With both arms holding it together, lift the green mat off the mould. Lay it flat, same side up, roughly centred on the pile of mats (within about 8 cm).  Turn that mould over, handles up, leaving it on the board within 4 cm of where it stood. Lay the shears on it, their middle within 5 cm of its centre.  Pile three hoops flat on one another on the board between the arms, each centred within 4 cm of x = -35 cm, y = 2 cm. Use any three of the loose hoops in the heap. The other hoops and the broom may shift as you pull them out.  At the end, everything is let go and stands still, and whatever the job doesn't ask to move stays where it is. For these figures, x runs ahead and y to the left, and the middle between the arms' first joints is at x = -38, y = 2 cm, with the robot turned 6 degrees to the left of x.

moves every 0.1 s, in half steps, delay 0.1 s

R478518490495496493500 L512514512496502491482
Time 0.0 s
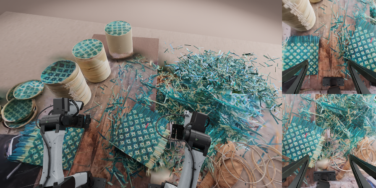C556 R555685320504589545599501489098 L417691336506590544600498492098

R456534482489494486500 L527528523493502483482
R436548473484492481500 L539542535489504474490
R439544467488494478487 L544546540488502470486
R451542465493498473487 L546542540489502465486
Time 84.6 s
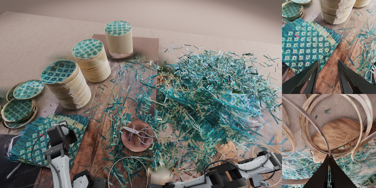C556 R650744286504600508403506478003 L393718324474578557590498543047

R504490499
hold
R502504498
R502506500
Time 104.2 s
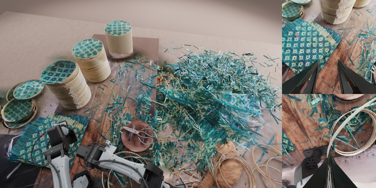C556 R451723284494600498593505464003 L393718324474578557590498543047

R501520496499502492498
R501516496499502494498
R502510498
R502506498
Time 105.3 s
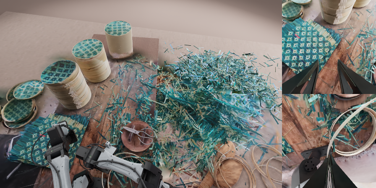C556 R451725283497600497593502462003 L393718324474578557590498543047

hold
hold
R501530504
R501560506
R500568508
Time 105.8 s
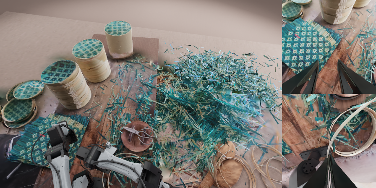C556 R453728283500600497593499462003 L393718324474578557590498543047

R488566514503498507498
R479568518504498511498
R479554518504498511498
R479560516504498511498
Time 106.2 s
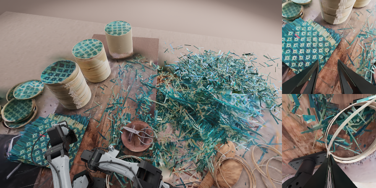C556 R455740282502600495593496463003 L393718324474578557590498543047

R476568515504498511498
R482566514504500509498
R482554514503500507498
R478536514504500509498
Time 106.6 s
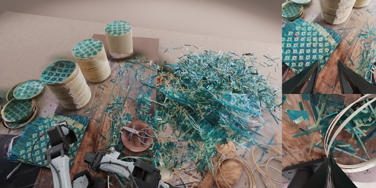C556 R455751282502600496593496463003 L393718324474578557590498543047

R478520514504500509498
R484516513503500507498
R490510510503500506498
R492508510
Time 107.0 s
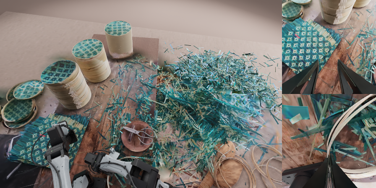C556 R453754283500600497593499463003 L393718324474578557590498543047

R494504509501498504518
R494504509501498504518
R494504509501500504513
R496504509
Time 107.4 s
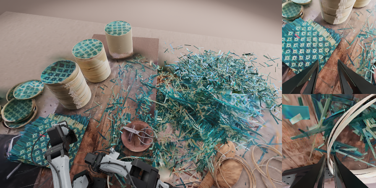C556 R453755283499600497593500463020 L393718324474578557590498543047

R495502507
R497502505
R498482502500498502506
R498464500500498500506
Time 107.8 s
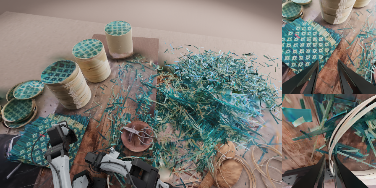C556 R452755284498600497593501463021 L393718324474578557590498543047

R498426500500500500506
R498390500
R500362500
R509348496
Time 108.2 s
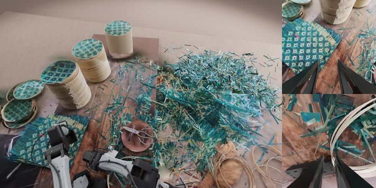C556 R450748284498600497593501463028 L393718324474578557590498543047

R519380492
R524422489
R530460488
R523474492
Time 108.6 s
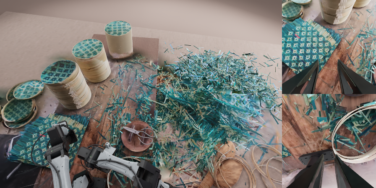C556 R450734285497600498593502463028 L393718324474578557590498543047

R513474493
R509474496
R506474497
R502478500
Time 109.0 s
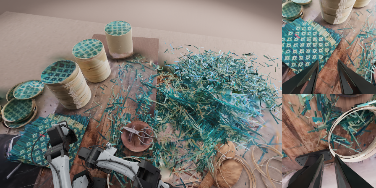C556 R452733284500600496593499463028 L393718324474578557590498543047

R498484500
R496494501
hold
hold
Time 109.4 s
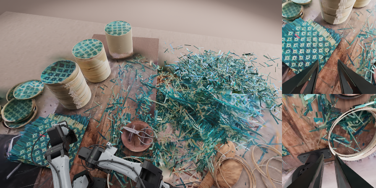C556 R452731284498600497593501463028 L393718324474578557590498543047

hold
hold
hold
hold
